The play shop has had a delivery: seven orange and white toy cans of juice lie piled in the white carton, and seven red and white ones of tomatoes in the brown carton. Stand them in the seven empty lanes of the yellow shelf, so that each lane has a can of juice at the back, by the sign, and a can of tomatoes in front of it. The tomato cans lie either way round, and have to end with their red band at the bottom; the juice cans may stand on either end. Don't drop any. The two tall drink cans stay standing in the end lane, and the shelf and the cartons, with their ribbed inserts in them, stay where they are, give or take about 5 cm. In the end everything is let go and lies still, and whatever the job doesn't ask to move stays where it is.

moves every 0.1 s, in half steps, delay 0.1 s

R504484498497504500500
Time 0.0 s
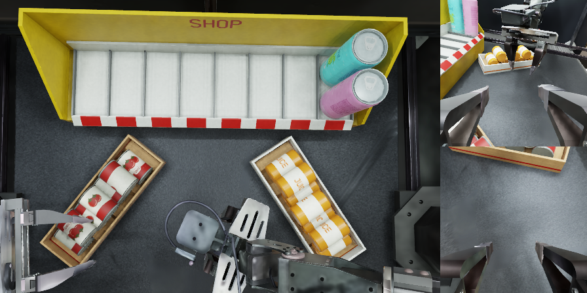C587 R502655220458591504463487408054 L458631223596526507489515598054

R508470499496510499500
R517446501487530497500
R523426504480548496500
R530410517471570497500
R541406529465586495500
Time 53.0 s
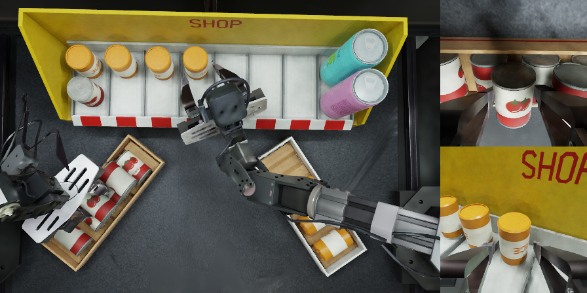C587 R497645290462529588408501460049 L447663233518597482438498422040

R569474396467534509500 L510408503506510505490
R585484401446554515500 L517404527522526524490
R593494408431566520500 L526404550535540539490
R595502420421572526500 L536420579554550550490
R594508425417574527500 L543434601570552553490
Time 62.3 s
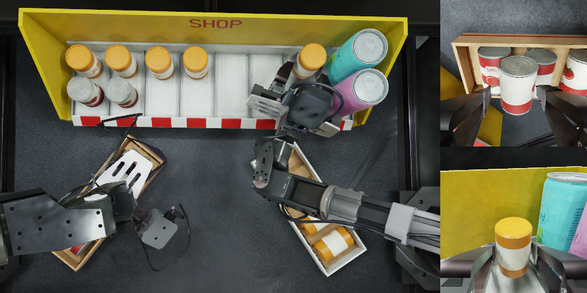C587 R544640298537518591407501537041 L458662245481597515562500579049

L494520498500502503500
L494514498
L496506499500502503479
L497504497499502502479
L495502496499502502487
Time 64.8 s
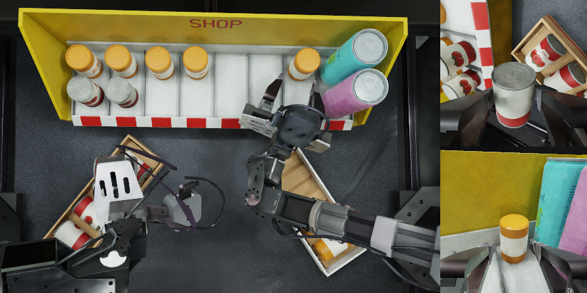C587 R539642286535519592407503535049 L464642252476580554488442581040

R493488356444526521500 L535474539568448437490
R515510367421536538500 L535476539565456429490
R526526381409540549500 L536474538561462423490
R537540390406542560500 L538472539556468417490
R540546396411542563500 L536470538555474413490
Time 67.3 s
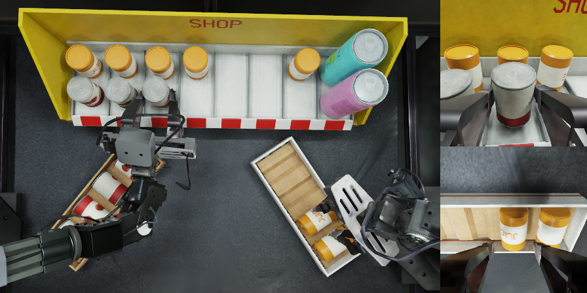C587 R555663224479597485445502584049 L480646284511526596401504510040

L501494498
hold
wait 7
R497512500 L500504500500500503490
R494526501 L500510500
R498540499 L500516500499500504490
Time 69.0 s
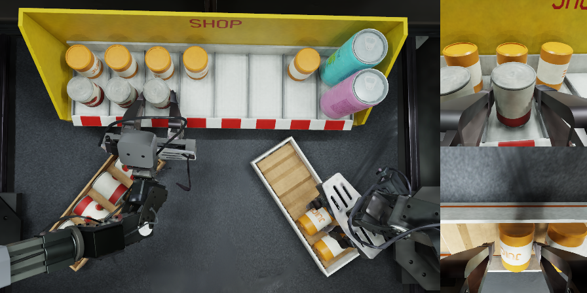C587 R555673225479597485446501584049 L480647284511526596401502510043

R503508497500500497480 L501510498
R503504497500500497480 L501508496
R503502497500500497488 L502498478500502503500
R504502495500500497488 L503488459
R501476496500500497488 L495480431497500503500
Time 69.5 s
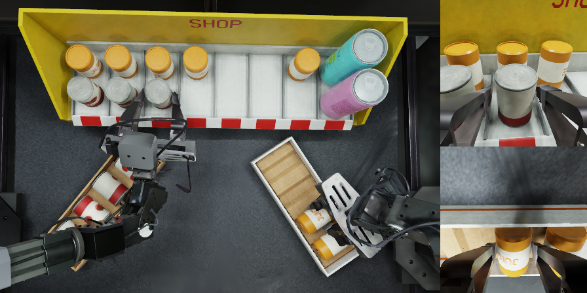C587 R555673225479597485446501584041 L480647281511526596401501511048

R498450499 L486476413493496502500
R495412506501494498490 L461482394469478497500
R495386512505490497490 L440492382447460492500
R483372548520474485490 L420508384425444484500
R472370583535456474490 L409522388411436478500
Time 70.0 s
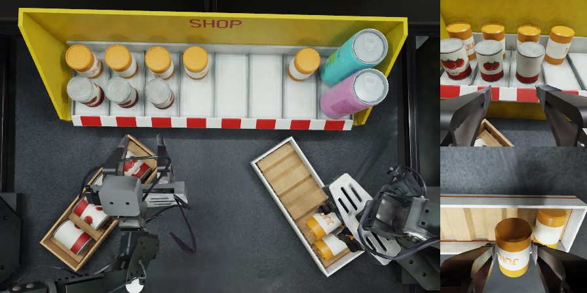C587 R555657227486598486439503579041 L470644258494551586401504490048

R448388621554442464490 L404534394406436469500
R436410642567436457490 L404542396404438462500
R426430654581438456490 L407542396405442455500
R422440659589442459490 L411538392409444450500
R420444665596448466490 L418532390416448445500
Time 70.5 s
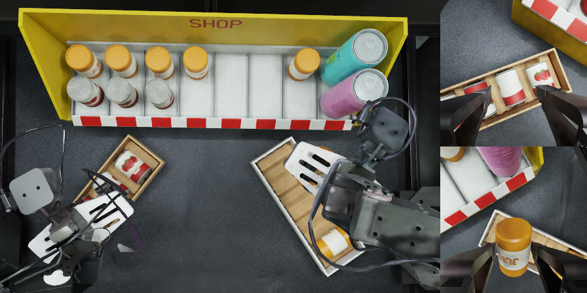C587 R543640257514593535410497543041 L448650235491596525419507442048

R418442666601452472490 L422528388421452445500
R431444664603456477490 L441526409441464456500
R444446661605460481490 L458526429456474466500
R457458623585468485490 L478540458476486485500
R466466591566474490490 L491554480488492498500
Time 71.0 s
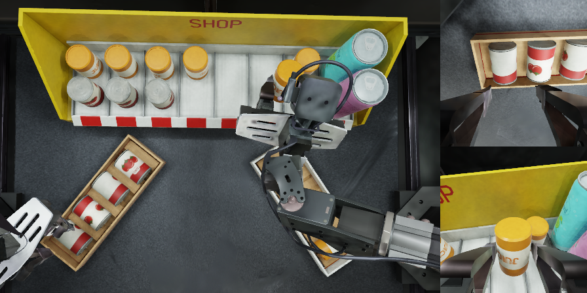C587 R531633292508542590401498510041 L435654217523596486437503422048

R474488546538482495490 L495554491493496505500
R483508514520490498490 L495548493496498507500
R489522501509494502490 L495532496496500507500
R493530499506498505490 L498520496498500506500
R491532498505498507490 L500512497
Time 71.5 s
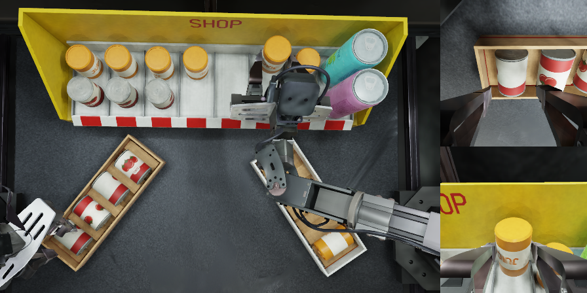C587 R528638298503528596400500503041 L434661216522596485438502422048

R493530496503498505490 L500512497
R495518496 L500512497498498506500
R497508497 L501510498
R494496498 L501508498
R494488498 L501504498
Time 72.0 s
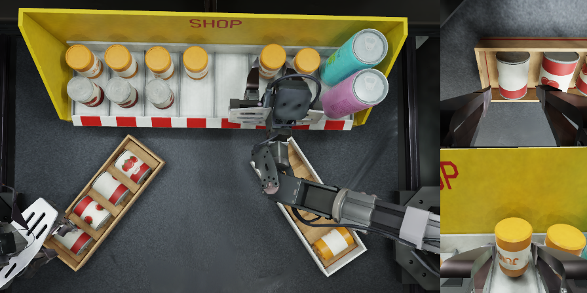C587 R528645298503528596400499503041 L434662216520597484438500422048

R496484499
R494484498
R494484498
R494484498
R497486497
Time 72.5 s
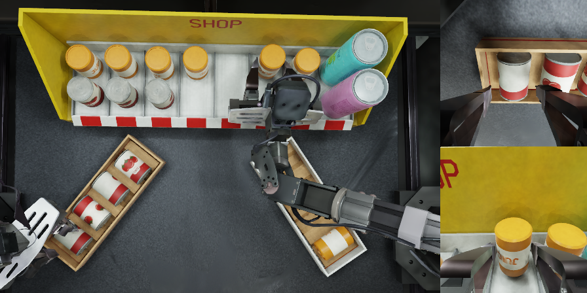C587 R528645298502527596400499503041 L434663216519597484438499421048

R497486497
R498490499
R497490497
R497492497
R497494497
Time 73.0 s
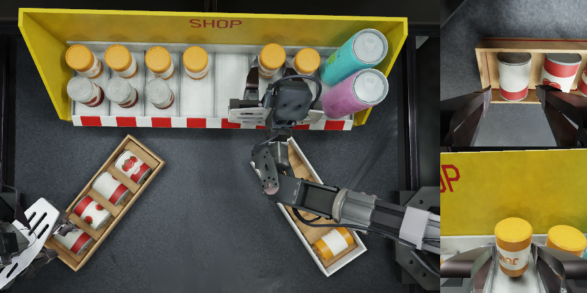C587 R527644298502526596400498502041 L434663216519597484438499421048

hold
hold
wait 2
R500508500500500497490 L502512501500502497500
R500514500499500494490 L505526504
R500522500498500493490 L500542503
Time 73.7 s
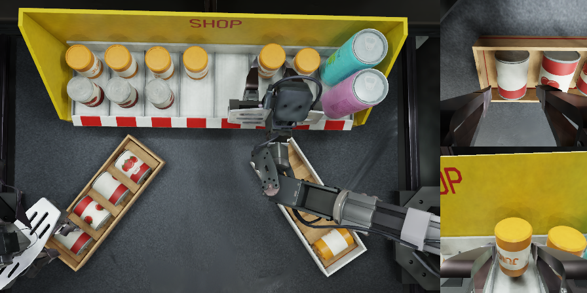C587 R527643298502526597400498502041 L435664216521596484437501422048

R500530500498500493490 L493552502
R500530500498500493490 L489546501
R500526500498500493490 L486538501
R500518500499500494514 L487526500
R500514500499500494507 L486520498
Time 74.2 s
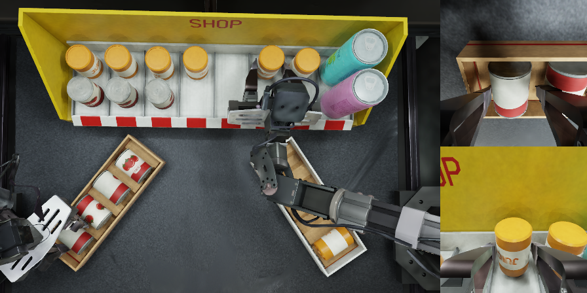C587 R527645298502526596400500502043 L436671216522596484438501422048

R498512499 L486514498499498504480
R495510496 L487510500499500504480
R492500470499498494500 L486508498499500504487
R488488446500496497500 L486506498499500504489
R490478406496498499500 L490486499499500504489
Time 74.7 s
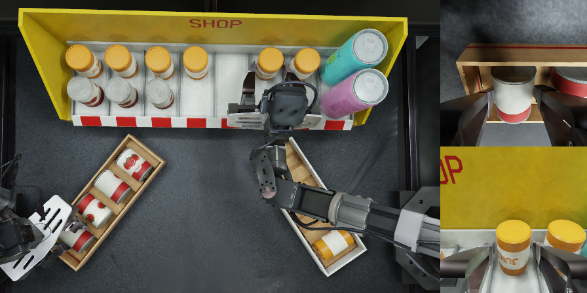C587 R526645294502526597400501502048 L435672216522596484438501422040

R501472381493500499500 L494466501500500503489
R525476354470514508500 L498436499502504501490
R545482337448528519500 L503416497503508500490
R574506343426542529500 L520408507513516500490
R589524353412550536500 L538408516521524500490
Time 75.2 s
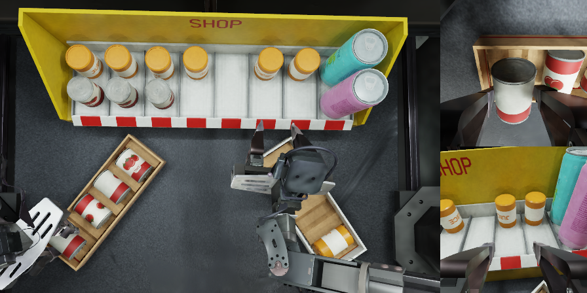C587 R533639262510551585402492516048 L436659216518597485436500424040

R588536370407552542500 L574426533537534500490
R581538378408554548500 L598446548547542500490
R577540377408552551500 L623464561558550499490
R577538374411552551500 L637468573567554498490
R572534373415550549500 L643468578571556496490
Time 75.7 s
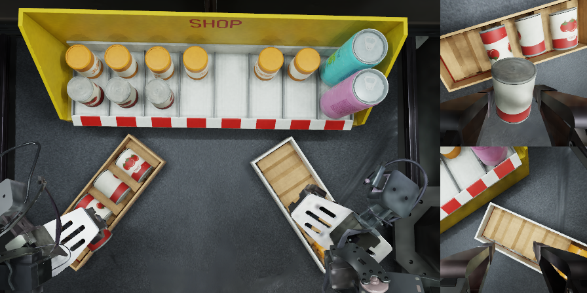C587 R551645233502596528423484561048 L457648227518597514416522451040

R568532372418550549500 L645466579572556498490
R553534396435538537500 L642464582572554498490
R537536421453528526500 L642462582573554496490
R519564459472516508500 L640460585575552495490
R508588484487508497500 L638458587575552495490
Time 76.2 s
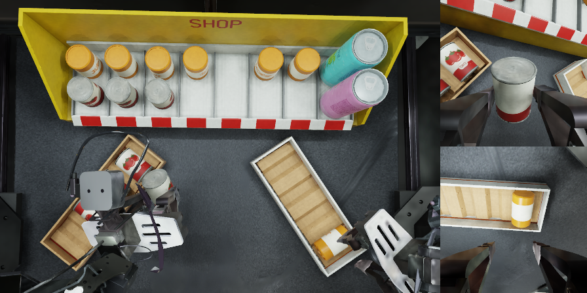C587 R562650212475596487444497583048 L488643244532578553407535504040

R507590498494504492500 L637454588575552495490
R510580501496504489500 L633450593575550495490
R508552499498504490500 L630448590573548496490
R507530501498502493500 L627450582573548496490
R507522501498502493500 L610452565564542496490
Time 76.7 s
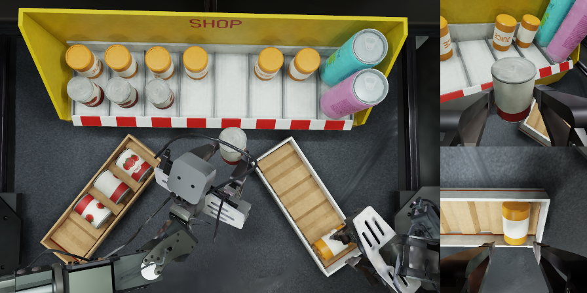C587 R562661212477596486445499584048 L517638262557543570419520555040

R504518501498502493500 L593454551554536498490
R504518501498502493500 L569462539538524498490
R506518499498502493500 L553466534527516496490
R504514501 L551484542515508497490
R503508500 L552496554510504498490
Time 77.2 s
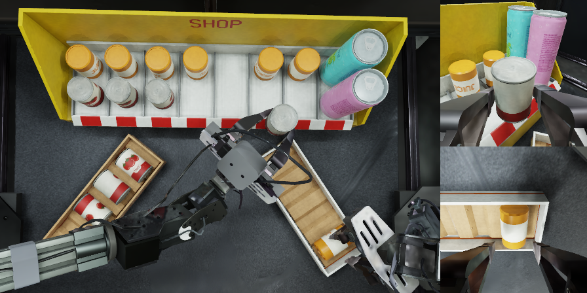C587 R563663212479597485445501584048 L533637271570526567430503572040

R502504501 L544500550
L536500538504500498490
L522484521
L511472509
L503466505
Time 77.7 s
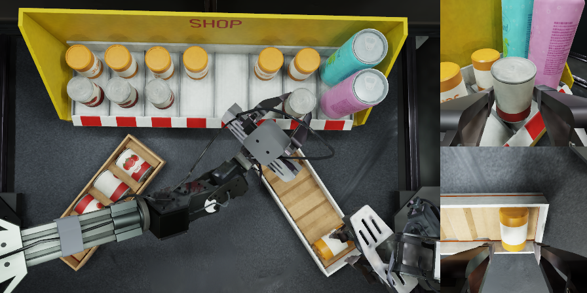C587 R563663212480597485446502584048 L540643277570527566431502572040

L502464504
L500464503
L500462503
L500464503
L500466503
L500470503
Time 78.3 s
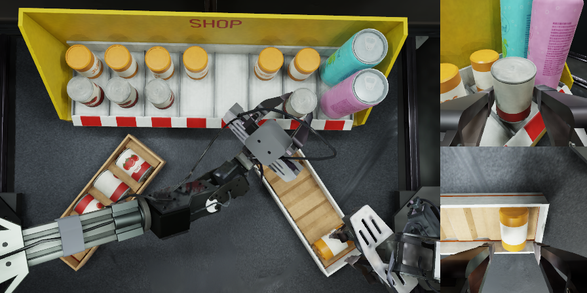C587 R563663212480597485446502584048 L540642278570526567431502572040

L500478503
L500488503
L500494503
hold
hold
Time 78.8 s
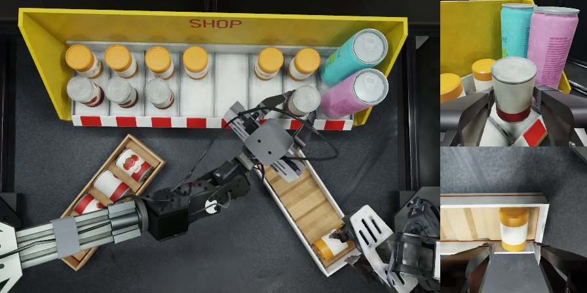C587 R563663212480597485446502584048 L541639278570524567431502572040

hold
L503502505
L505502509500500503490
L508504512
L509510511
L509516511496500505490
L512522510496500505490
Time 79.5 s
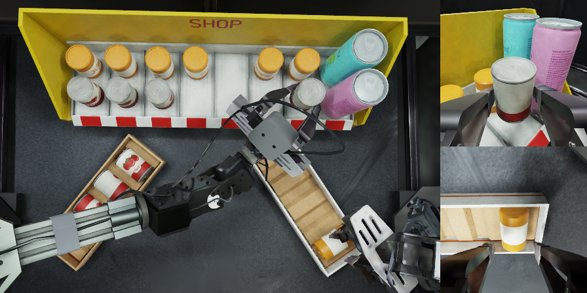C587 R563663212480597485446502584048 L542635280570523567431502572040

L514528509498502506490
L514532509496502507490
L509532508498500506490
L506532502
L504534498
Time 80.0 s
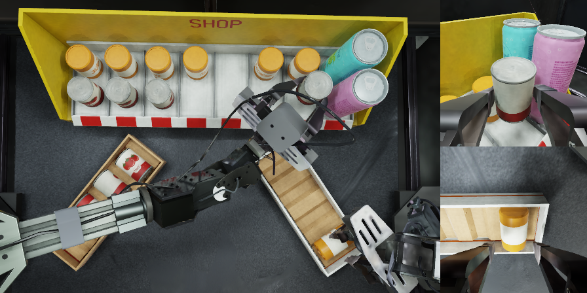C587 R563663212480597485446502584048 L544635282570524567431501572040

L503532497
L503534497498500506490
L503534497498500506490
L503530497
L501528496
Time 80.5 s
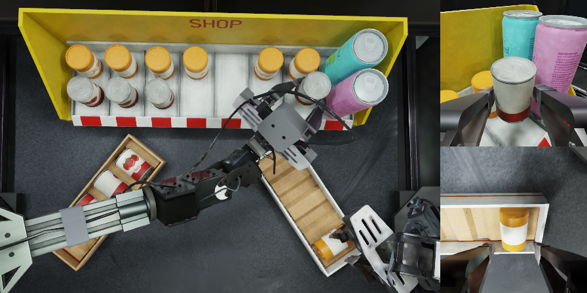C587 R563663212480597485446502584048 L544638282570526567431500572040

L500522497
L500522497
L497524497
L494526498
L494532498
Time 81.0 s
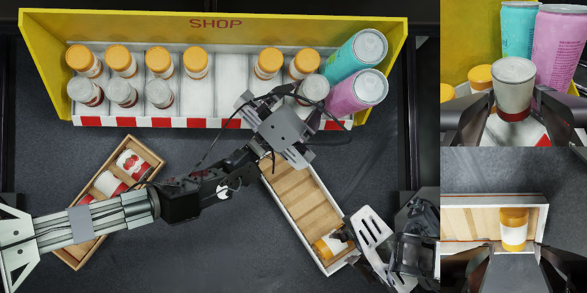C587 R563663212480597485446502584048 L545640282570525567431501572040

L494534498
L493534499
L491534498499500507490
L491534498
L493528499
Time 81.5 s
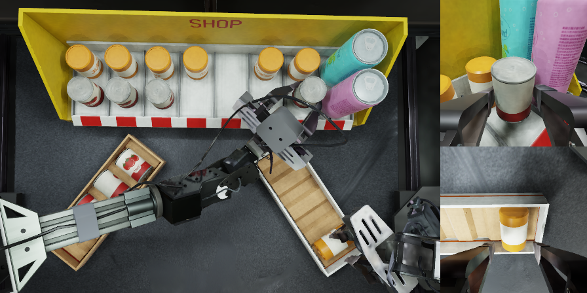C587 R563663212480597485446502584048 L544644282570526567431500572040

L493528499
L493524499
L493526499
L493528499
L493528499
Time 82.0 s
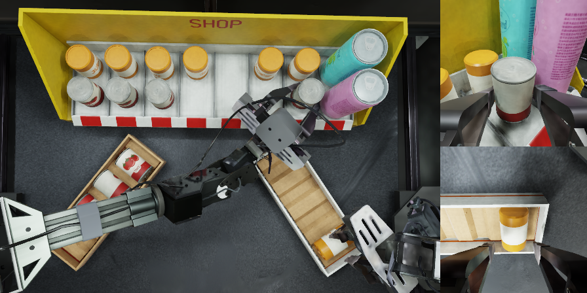C587 R563663212480597485446502584048 L544646282570526567431500572040

L493528499
L493528499
L493526499
L493528499
L493528499
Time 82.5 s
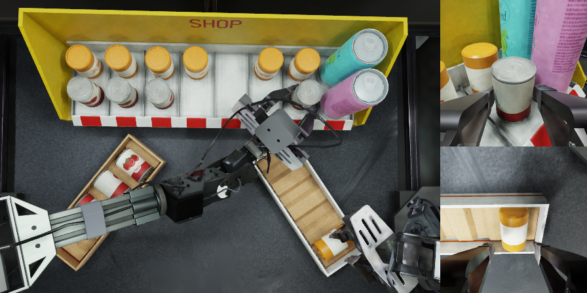C587 R563663212480597485446502584048 L544649282570526567431500572040

L493528499
L493528499
L491530498
L491534498
L500500500500500500490
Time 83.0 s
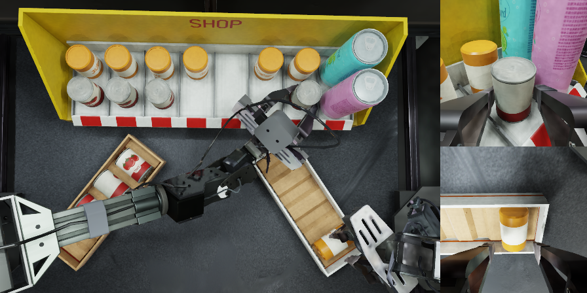C587 R563663212480597485446502584047 L544649282570525567431500572040

hold
L498506499
L498502499
R499512502 L498500499500500500514
R496524502500500503500 L498502499500500500507
R499538502 L498500499
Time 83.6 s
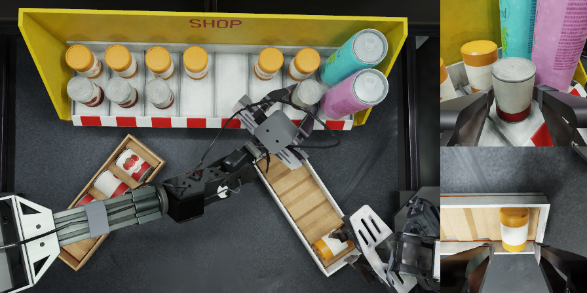C587 R563665212479597485446501584048 L545649282570525567431500572048

R500544500 L498500496
R501540498 L488494474
R504534498500500497500 L476488454500502500500
R504522498 L449472426502502504500
R505514497 L430450405505504504500
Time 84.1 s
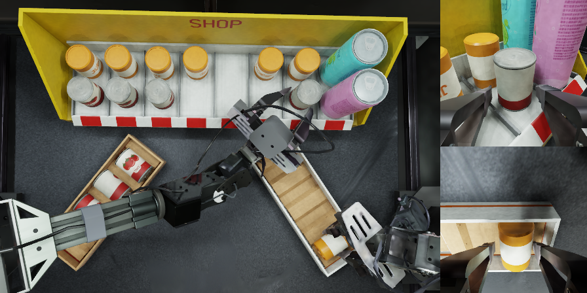C587 R563673212479597485446501584047 L540650278569526567431498572047

R504508498500500497481 L397450396512500517500
R503504497500498497481 L371458395520494532500
R504502495498498499488 L351480410522490558500
R504500495498500499488 L341500425521486575500
R501480498500500497488 L337518442512488588500
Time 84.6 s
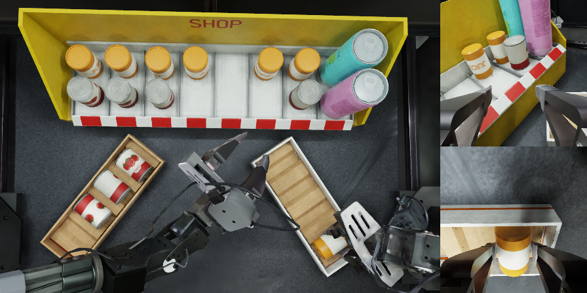C587 R563673212479597485446501584041 L514643257557536574435464567047

R498458499 L336530449505492598500
R496422502 L338536451491502602500
R496400507503496500490 L338538448481510604500
R483386530512484495490 L338536448467520602500
R467382548520472491490 L338536448457528602500
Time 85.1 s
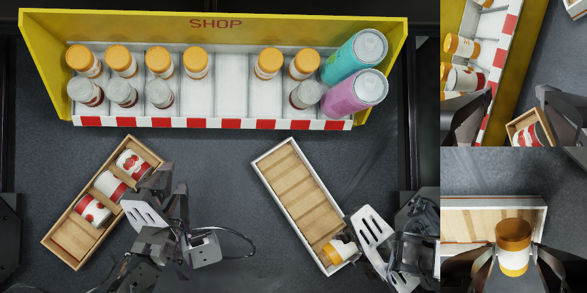C587 R563658213484598486442502582041 L480648246518569570488431572047

R442394579536458485490 L344536443443540593500
R423408602547448482490 L344536440433546587500
R407432615559446476490 L360534440430550569500
R401448618566446474490 L374530439428550555500
R397454620571450474490 L407530449445536535500
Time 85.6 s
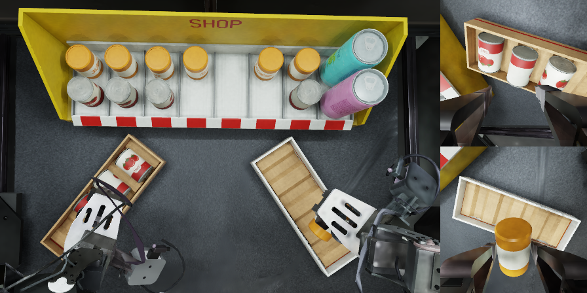C587 R548642235500598517416491553041 L450653234486594529554482582047

R396452622574454473490 L438528459462522520500
R398450626579460474490 L466542475480510509500
R399448627583464475490 L486556486491502505500
R400444630586470478490 L492554494
R402440630588474479490 L488548495498498506500
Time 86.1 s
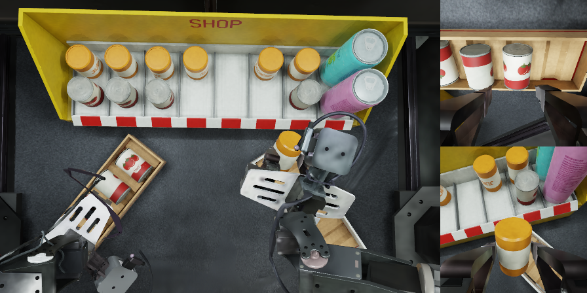C587 R528636263508572569402492519041 L445659229482597516563498578047

R413442620584480484490 L487534497499498507500
R421442611577484489490 L486524498499498507500
R442454592556490495490 L484520497499498507500
R458466575540492499490 L485518496498498506500
R474484575522494505490 L487518497498498506500
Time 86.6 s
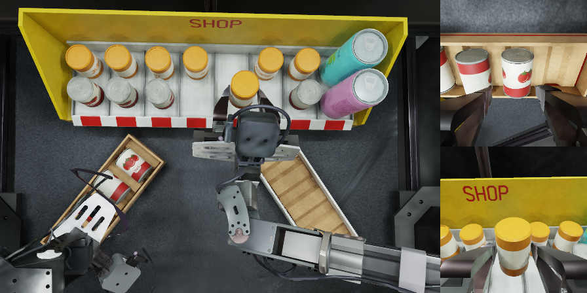C587 R514632286504531595400501504041 L445661229482597516563499578047

R485498581512496507490 L487518497498498506500
R488512571508498509490 L488512498
R486516554507498511490 L493506499
R486522520505496509490 L497504500
R488522498505496507490
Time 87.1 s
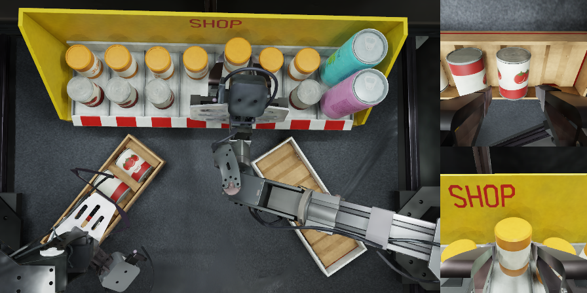C587 R512640299503528596400499503041 L443663229480597515563501578047

R491512492505498504490
R492504491
R491488492503498505490
R491480492503496505490
R491478492503496505490
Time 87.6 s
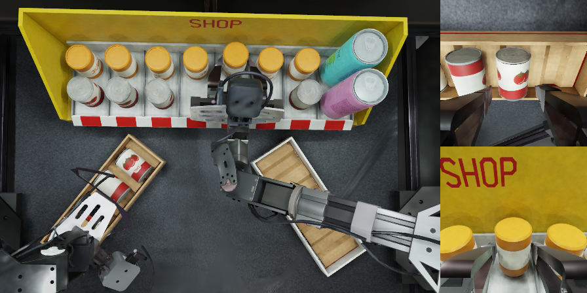C587 R513645299503528596400500503041 L443663229479597515562501578047

R491476492503498505490
R491474492505498507490
R491474492503498505490
R492476494503498505490
R494478495
R496480499
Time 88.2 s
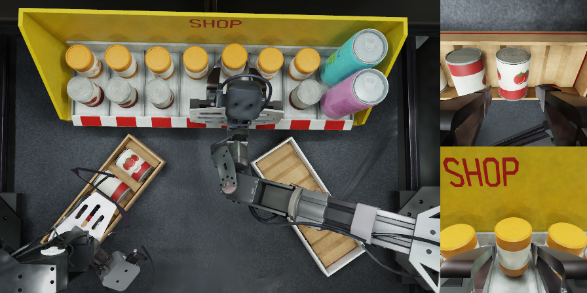C587 R512644298502527596400500502041 L443663229479597515562501578047

R498486499
R497492500
R498496499
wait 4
R499508502 L503512500501500498500
R499518502500500497490 L504526501503500497500
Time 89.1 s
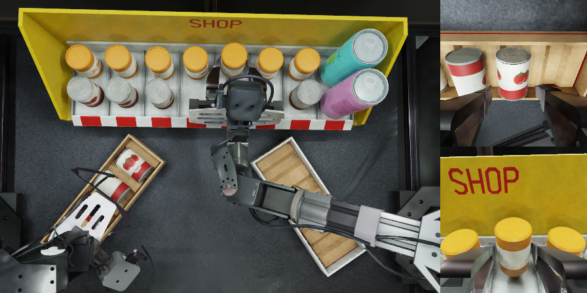C587 R512643298502526596400498502041 L443664229480597515562501578047

R499526502498500493490 L504538501
R500536500498500490490 L503546500
R502538501498500490490 L498540499
R503534500499500492490 L497530500502500501500
R503526500498500493514 L497518500
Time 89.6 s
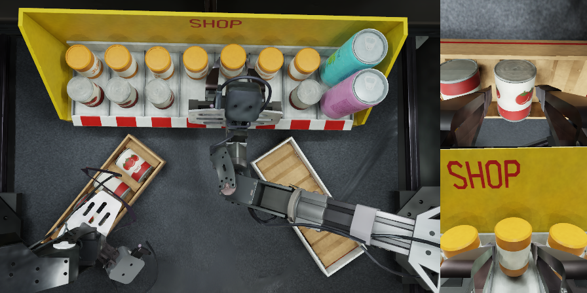C587 R511645298502526596400499502041 L443672229480597516562500579047

R502520501498500493507 L497512500
R501516498 L498508499502500501481
R500514497 L498504499500500500481
R500506479499498494500 L498500499500502500487
R498498462 L496500499500502503489
